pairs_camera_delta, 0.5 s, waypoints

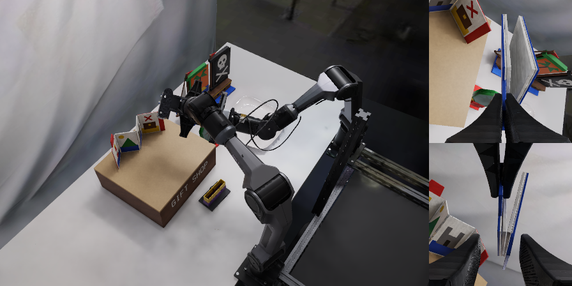R -56 -96 1146, -97 -25 8, 24 -97 -4, 32. L -86 -102 1095, -26 -9 96, 27 -96 -2, 2. Camera 1158, 0 -61 -79

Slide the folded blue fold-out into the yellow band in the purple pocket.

R: position x=-19 y=-11 z=-13 rotation rx=-0.2 ry=-0.6 rz=+1.1 grip=+7 | L: rotation rx=+0.1 ry=-0.1 rz=+0.0 grip=-2
